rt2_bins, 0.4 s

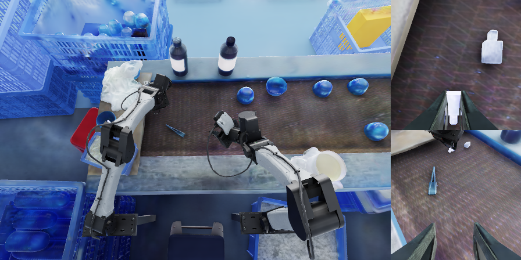R 364 -117 135, 48 66 -58, 81 -59 0, 41. L 555 155 15, 36 16 -92, 34 -94 -3, 16. Camera 48 -44 918, 37 1 -93, -1 -100 -2

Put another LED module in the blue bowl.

0 128 128 128 128 128 128 145 114 137 187 124 127 122 255
